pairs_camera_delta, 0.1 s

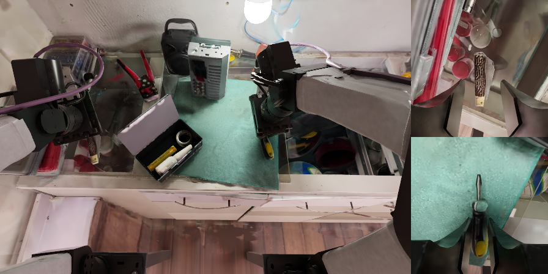R 154 -10 596, -1 15 99, 99 -13 3, 21. L -304 -16 565, -27 -13 95, 93 -28 23, 48. Camera 567, -2 -43 -90

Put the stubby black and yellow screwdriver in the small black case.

R: position x=-13 y=-15 z=-34 rotation rx=+0.6 ry=+0.5 rz=+3.1 grip=-13 | L: position x=+1 y=+1 z=+0 rotation rx=-0.3 ry=+0.3 rz=+0.1 grip=+1
